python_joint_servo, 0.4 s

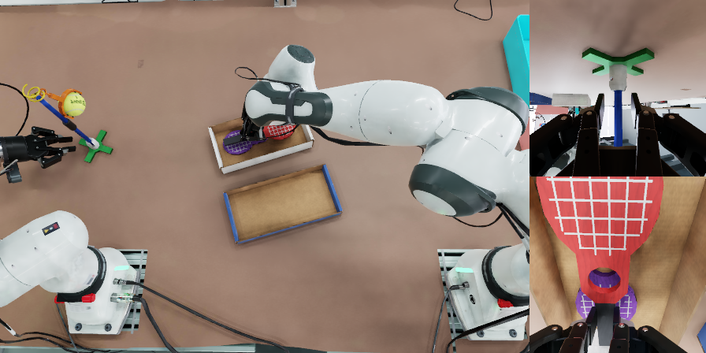R joints 61 49 -10 -86 50 141 90, 414 129 48, -14 43 -89, -95 -30 1, 22. L joints 35 20 12 -139 -61 113 -20, 380 666 71, 36 -73 -58, 90 44 0, 34. Camera -65 22 1036, 33 4 -94, 1 -100 -4
right.servo_j([1.062, 0.858, -0.183, -1.496, 0.874, 2.469, 1.564])
right.gripper.move(0.022)
left.servo_j([0.618, 0.357, 0.206, -2.431, -1.071, 1.965, -0.344])
left.gripper.move(0.034)

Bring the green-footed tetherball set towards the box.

right.servo_j([1.054, 0.892, -0.175, -1.464, 0.875, 2.466, 1.549])
right.gripper.move(0.000)
left.servo_j([0.586, 0.390, 0.183, -2.436, -1.136, 1.999, -0.318])
left.gripper.move(0.062)
